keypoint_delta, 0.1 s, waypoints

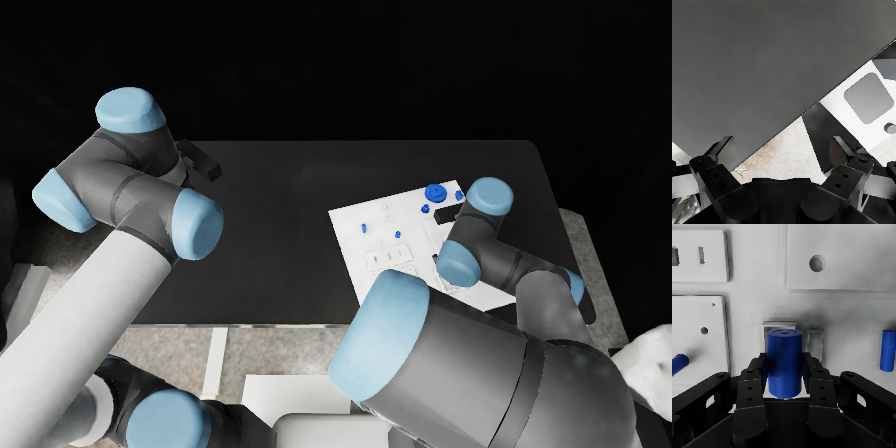R 266 867 433, 0 100 0, 96 0 28, 31. L -284 654 407, -2 100 -4, 75 -1 -66, 85. Camera 942, -1 84 54, 100 1 0

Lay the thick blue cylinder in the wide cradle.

R496501497528501508470501491
